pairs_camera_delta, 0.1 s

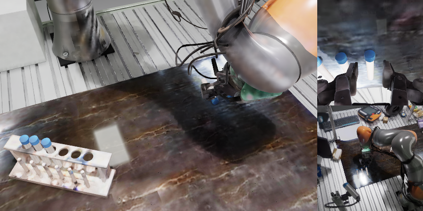R 161 -32 781, -13 22 97, -97 17 -17, 38. Camera 607, 0 -66 -75

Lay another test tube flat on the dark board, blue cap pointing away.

position x=+0 y=-9 z=-11 rotation rx=-4.1 ry=+0.5 rz=+6.2 grip=-1
